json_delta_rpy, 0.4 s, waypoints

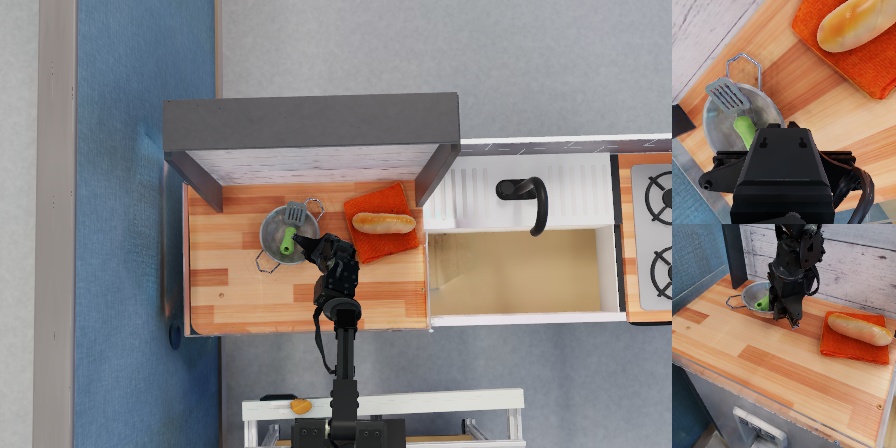R 321 36 48, 21 28 -94, -57 -74 -35, 6. Camera 255 -2 1156, 10 0 -100, -2 -100 0

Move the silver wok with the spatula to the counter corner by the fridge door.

{"arm": {"position": {"x": -36.8, "y": 57.8, "z": 5.1}, "rotation": {"roll": -0.3, "pitch": -0.6, "yaw": 10.3}, "grip": 0.00}}
